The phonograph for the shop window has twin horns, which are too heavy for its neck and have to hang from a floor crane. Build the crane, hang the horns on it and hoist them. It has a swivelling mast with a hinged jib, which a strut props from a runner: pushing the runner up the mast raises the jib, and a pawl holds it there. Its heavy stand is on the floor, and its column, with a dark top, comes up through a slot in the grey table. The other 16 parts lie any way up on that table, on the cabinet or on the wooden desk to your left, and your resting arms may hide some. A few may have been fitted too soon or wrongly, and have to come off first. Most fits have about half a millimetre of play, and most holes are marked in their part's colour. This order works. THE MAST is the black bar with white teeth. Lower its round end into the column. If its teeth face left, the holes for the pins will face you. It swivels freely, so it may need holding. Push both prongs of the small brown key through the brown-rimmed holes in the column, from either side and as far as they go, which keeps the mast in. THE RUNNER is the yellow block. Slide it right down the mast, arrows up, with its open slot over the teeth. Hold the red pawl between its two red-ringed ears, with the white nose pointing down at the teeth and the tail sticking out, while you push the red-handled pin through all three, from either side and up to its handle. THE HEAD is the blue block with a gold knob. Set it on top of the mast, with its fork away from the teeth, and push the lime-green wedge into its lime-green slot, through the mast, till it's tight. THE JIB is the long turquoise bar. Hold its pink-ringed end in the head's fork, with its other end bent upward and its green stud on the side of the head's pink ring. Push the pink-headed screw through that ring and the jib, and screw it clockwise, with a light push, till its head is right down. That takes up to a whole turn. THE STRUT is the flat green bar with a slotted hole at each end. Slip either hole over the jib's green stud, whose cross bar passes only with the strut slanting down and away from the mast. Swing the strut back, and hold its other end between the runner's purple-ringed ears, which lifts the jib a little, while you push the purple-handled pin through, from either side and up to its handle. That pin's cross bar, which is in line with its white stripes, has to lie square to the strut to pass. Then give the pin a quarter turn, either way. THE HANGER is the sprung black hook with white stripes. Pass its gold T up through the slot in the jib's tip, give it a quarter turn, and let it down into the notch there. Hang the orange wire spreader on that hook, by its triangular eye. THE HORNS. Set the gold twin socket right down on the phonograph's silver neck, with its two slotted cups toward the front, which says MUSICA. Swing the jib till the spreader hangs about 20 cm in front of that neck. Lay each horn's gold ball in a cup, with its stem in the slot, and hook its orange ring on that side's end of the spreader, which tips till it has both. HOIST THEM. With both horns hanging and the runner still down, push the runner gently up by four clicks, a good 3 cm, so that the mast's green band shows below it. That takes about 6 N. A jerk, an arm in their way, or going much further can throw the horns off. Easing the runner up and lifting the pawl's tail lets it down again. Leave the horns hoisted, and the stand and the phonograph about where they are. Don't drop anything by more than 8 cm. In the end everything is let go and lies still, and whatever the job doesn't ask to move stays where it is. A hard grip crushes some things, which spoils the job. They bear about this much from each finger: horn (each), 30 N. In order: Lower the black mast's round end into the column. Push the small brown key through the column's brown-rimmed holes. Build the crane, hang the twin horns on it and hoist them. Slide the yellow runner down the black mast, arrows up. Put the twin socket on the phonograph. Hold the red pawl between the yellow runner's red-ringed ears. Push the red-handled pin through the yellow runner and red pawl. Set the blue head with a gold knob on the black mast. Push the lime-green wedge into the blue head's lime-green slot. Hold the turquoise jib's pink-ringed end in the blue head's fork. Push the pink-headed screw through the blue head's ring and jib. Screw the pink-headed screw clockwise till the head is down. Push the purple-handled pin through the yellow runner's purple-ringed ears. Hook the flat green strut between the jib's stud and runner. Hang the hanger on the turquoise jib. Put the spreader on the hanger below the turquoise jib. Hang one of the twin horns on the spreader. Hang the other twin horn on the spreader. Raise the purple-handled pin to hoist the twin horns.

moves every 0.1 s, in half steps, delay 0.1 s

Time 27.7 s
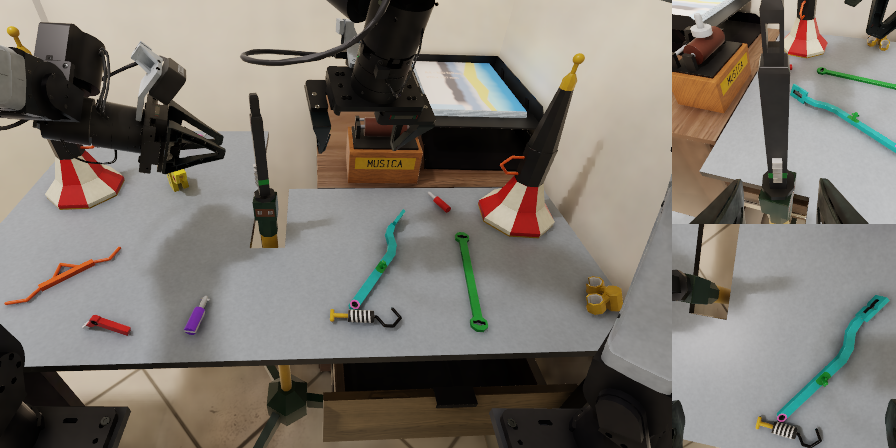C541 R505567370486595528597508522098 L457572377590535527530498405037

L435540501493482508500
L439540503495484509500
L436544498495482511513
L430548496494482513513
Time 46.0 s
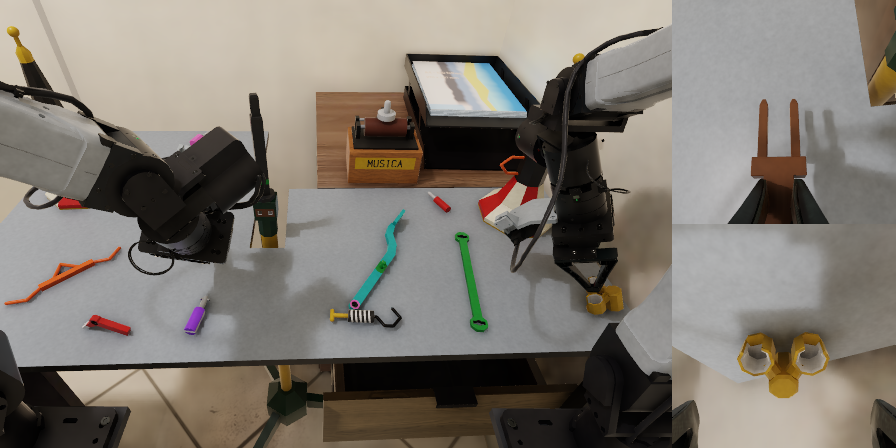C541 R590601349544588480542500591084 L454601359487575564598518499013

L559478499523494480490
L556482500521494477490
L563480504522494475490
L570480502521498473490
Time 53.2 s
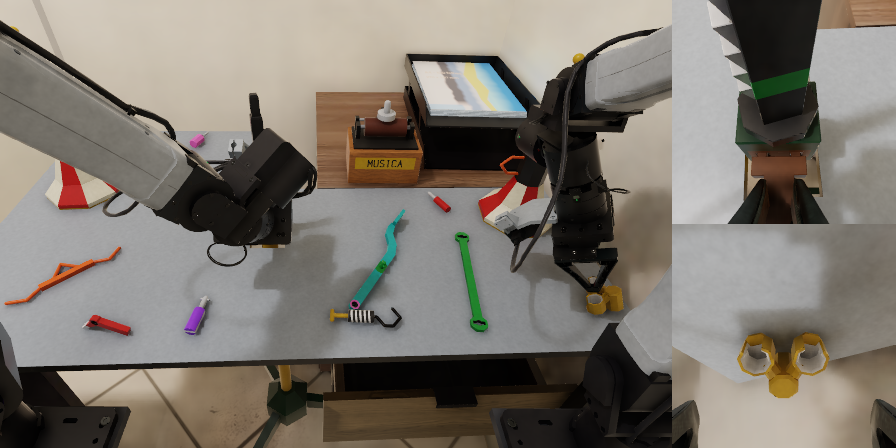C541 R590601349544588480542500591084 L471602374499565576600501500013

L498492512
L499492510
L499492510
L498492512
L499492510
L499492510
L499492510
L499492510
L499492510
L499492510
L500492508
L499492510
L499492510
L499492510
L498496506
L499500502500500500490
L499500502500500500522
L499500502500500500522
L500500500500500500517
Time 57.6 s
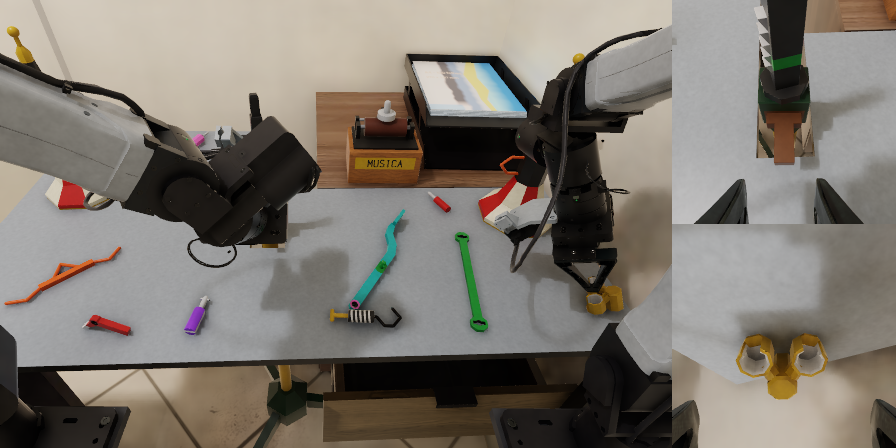C541 R590603349544588481543498590084 L471592363498564576600500502034

R519538487498500501500
R515530486
R513526485
R513524491
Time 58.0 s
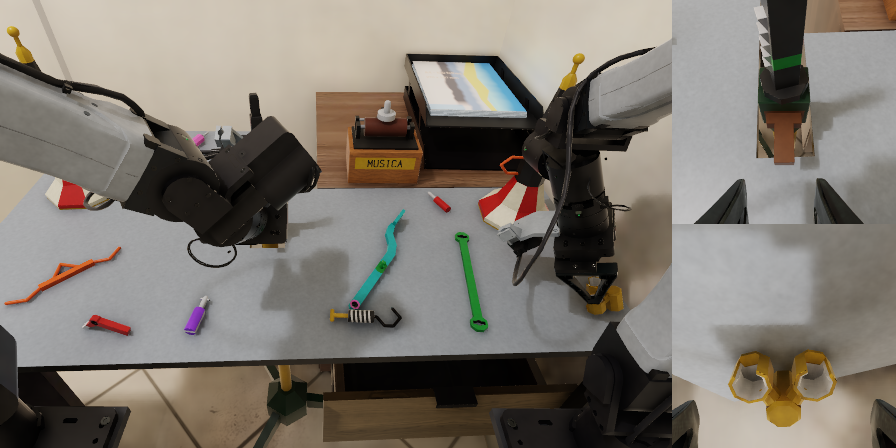C541 R592607348543588481544498590084 L471592363498564576600500502034

R514526489
R512522489
R511520491
R509514492
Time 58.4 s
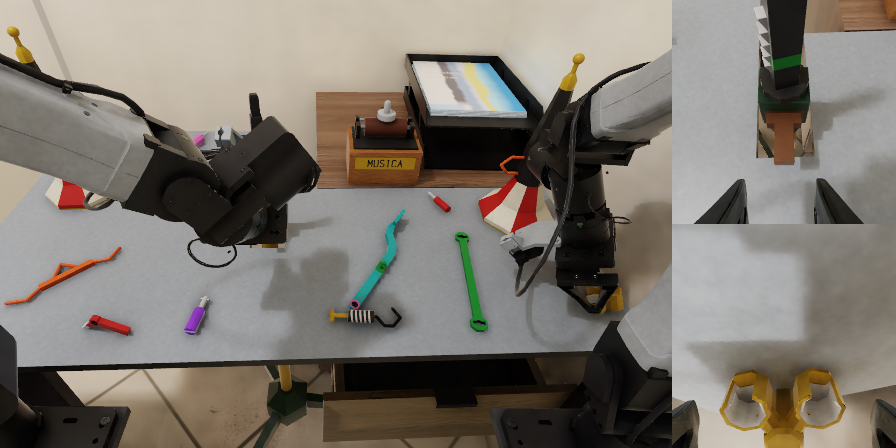C541 R594612347542588481544498590084 L471592363498564576600500502034

R509514492
R511514493
R511516491
R509510492
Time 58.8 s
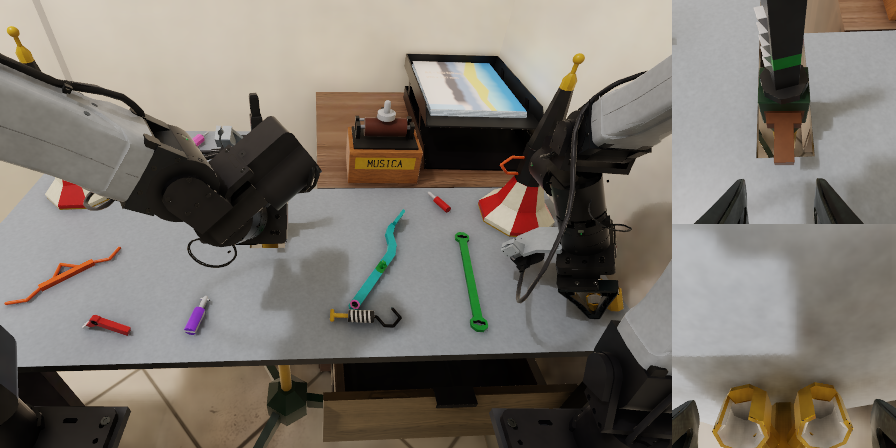C541 R595614347542589481544499590084 L471592363498564576600500502034

R506504493
R505500497
R505500497
R505500497
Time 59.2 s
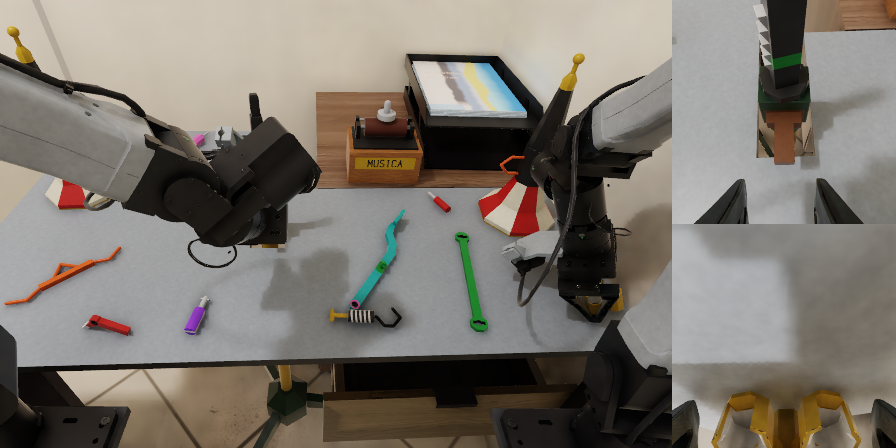C541 R595615346542589480543500590084 L471592363498565576600501502034

R505500497
R505500497
hold
hold
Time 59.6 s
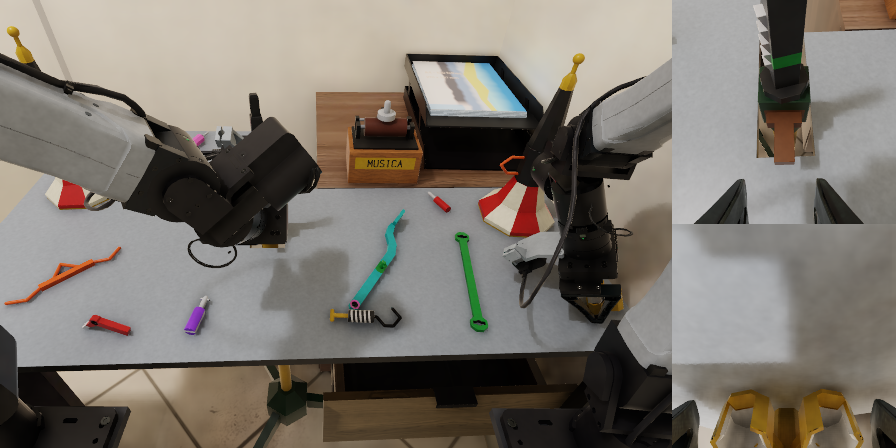C541 R596615346543588480543500590084 L471592363498565576600501502034

hold
hold
R500500500502500501460
R499500502502500501460
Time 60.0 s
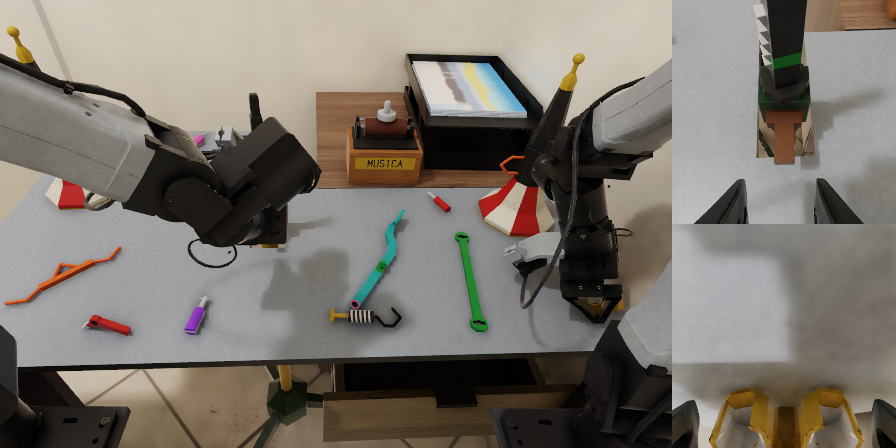C541 R596615346543588480543500590063 L471592363498565576600501502034

R498498499502500501460
R498498501502500501460
R498498501502500501460
R498498501502500501460
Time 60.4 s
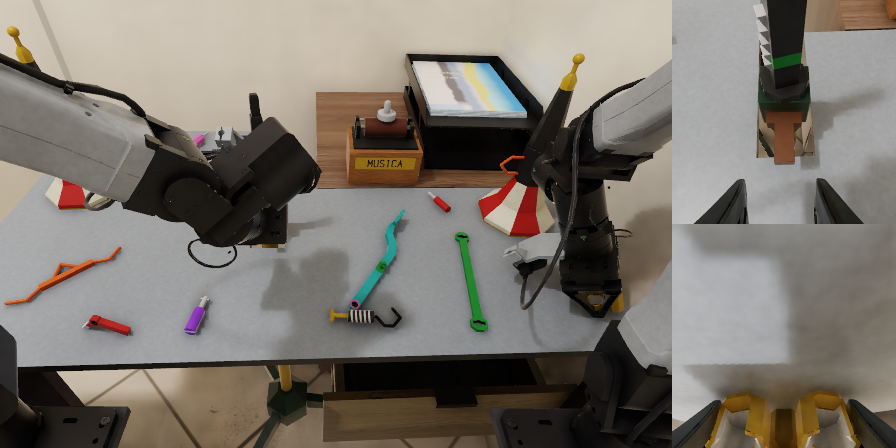C541 R596615346543588480543500590060 L471592363498565576600501502034

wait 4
R499486510504500501490 L484506497497500503500
R501474519508500500490 L466510496494500505500
R501464523508500500490 L445498494493500504500
R502454521 L429484492493500502500
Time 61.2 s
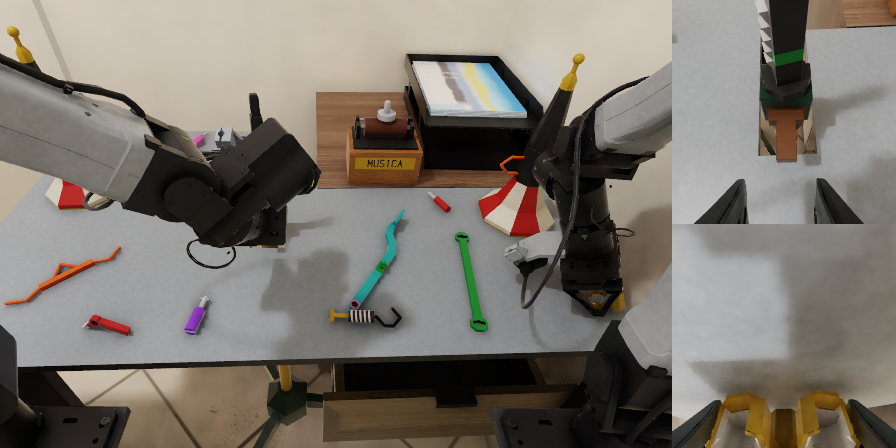C541 R596612346543588481543499590060 L467591363497566575600502502034

R475452534509506505490 L429470493498496499500
R450452543512512510490 L435466495502496499500
R428456554517518511490 L437470494502496501500
R436468546517518511490 L447480495
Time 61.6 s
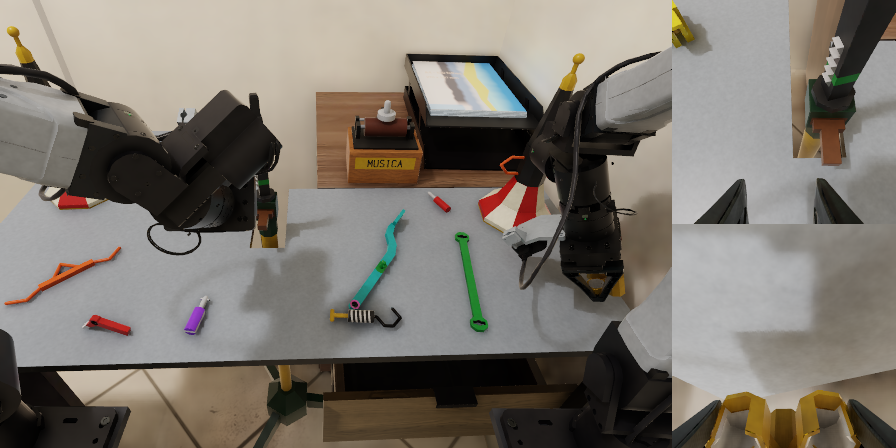C541 R589605350540590482545498589060 L459584363496565576600500505034

R432478545517526511490 L450478491502496501500
R427482543515534513490 L448474487502496499500
R419484549515536513490 L444468485505494497500
R415490548512542514490 L457482489
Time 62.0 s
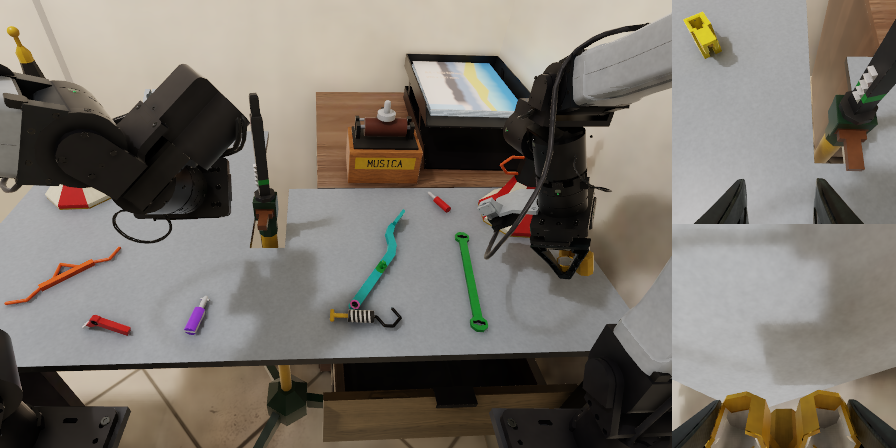C541 R580602355534593484553495585060 L453578361496563578600497507034

R410492544510544515490 L473502494
R415496539509542513490 L480514496498498506500
R411498534509544513490 L480516496498498506500
R407498531507546512490 L480516496498498506500
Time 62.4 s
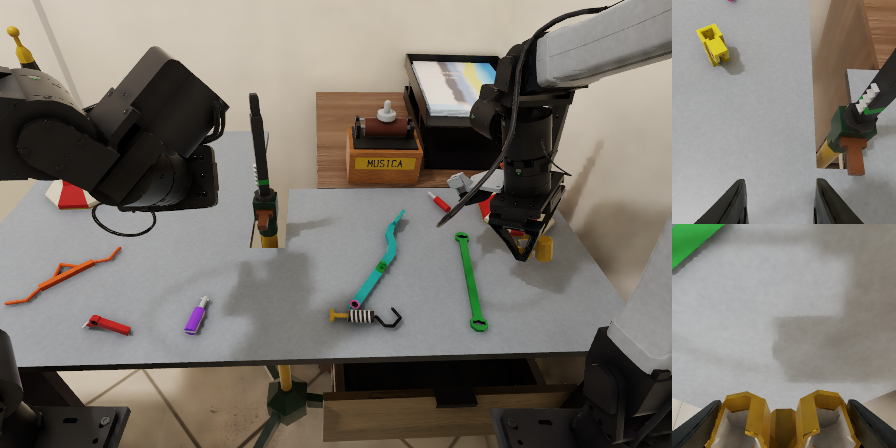C541 R568601360526595483567495574060 L452576361497562579600496507034

R415498527505544512490 L480516496498498506500
R412500524505546512490 L484510499
R408502521503550511490 L489502501
R422502516501544511490 L496500501
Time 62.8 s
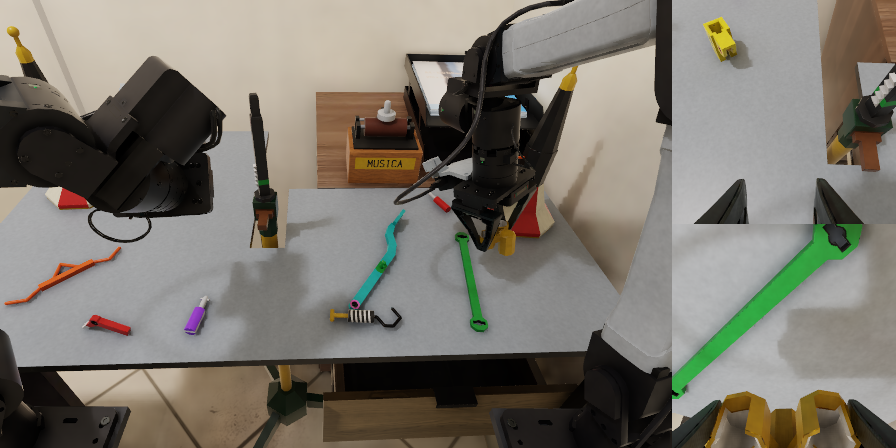C541 R555601364518597482579496561060 L450578361495563578600498508034

R419502513501546511490
R411502511501550511490
R424502511500540508490
R421504506497546510490
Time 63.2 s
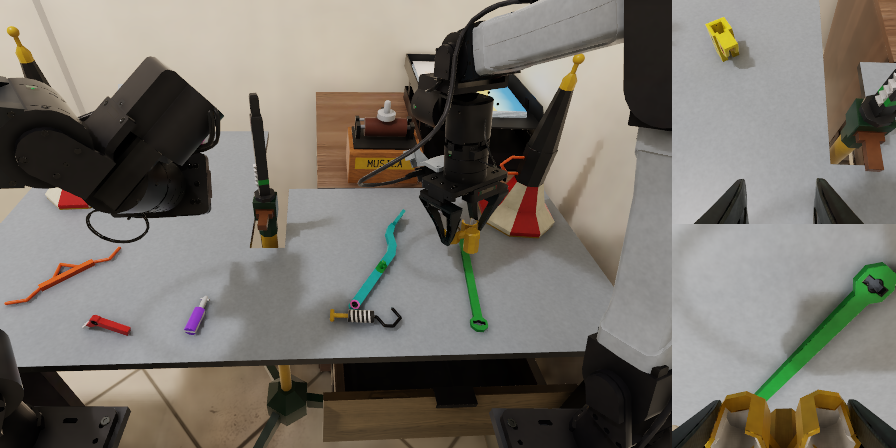C541 R543601365510598481590499544060 L450578360495563578600499508034

R417504506497550510490
R403504502497556510490
R398504499497560512490
R401504498495562511490
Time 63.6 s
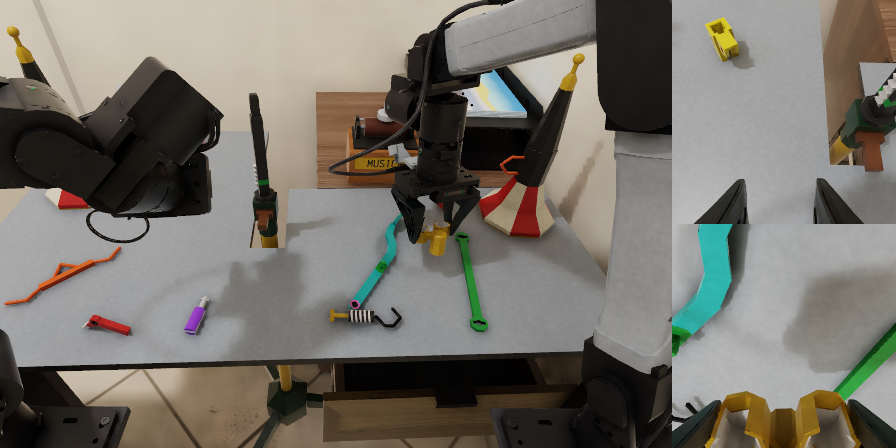C541 R532602364503598479597502524060 L450578361495563578600498508034

R403502496495562511490
R404502494493562510490
R406502493491562510490
R410504488488562511490
